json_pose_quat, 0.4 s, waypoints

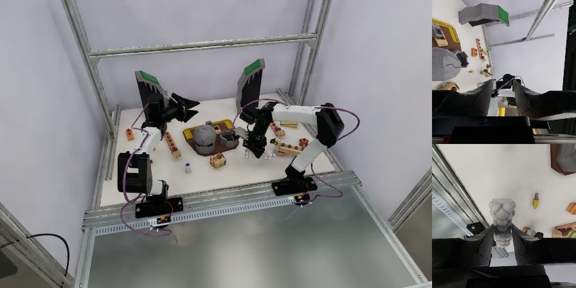R 149 -165 104, 7 21 -97, 96 -29 1, 38. L 269 99 315, 61 -79 -7, -11 -17 98, 47. Camera -687 178 999, 72 -13 -69, -18 -98 0
{"right": {"position": [0.149, -0.165, 0.104], "rotation": [0.064, -0.798, -0.592, -0.092], "gripper": 0.038}, "left": {"position": [0.269, 0.099, 0.315], "rotation": [0.622, 0.711, 0.169, 0.282], "gripper": 0.047}}

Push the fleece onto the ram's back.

{"right": {"position": [0.188, -0.333, 0.129], "rotation": [0.059, -0.851, -0.509, -0.114], "gripper": 0.000}, "left": {"position": [0.269, 0.099, 0.316], "rotation": [0.622, 0.711, 0.168, 0.282]}}
